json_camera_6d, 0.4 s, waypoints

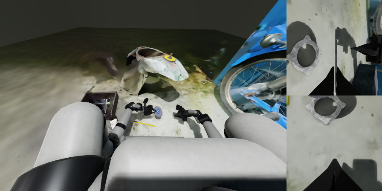R 297 189 742, -61 35 71, 35 -68 65, 0. L 106 141 723, 83 20 52, 55 -44 -71, 2. Base. Camera 739, 1 -68 -73
{"right": {"position": [0.297, 0.189, 0.742], "rotation": [-0.706, -0.646, -0.291, 0.354, -0.677, 0.645], "gripper": 0.000}, "left": {"position": [0.106, 0.141, 0.723], "rotation": [-0.090, -0.876, 0.474, 0.550, -0.440, -0.709], "gripper": 0.002}, "base": [0.000, 0.000, 0.000]}

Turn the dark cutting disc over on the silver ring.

{"right": {"position": [0.297, 0.188, 0.742], "rotation": [-0.705, -0.647, -0.289, 0.355, -0.676, 0.646], "gripper": 0.000}, "left": {"position": [0.112, 0.144, 0.722], "rotation": [-0.239, -0.715, 0.656, 0.498, -0.671, -0.550], "gripper": 0.000}, "base": [0.000, 0.000, 0.000]}
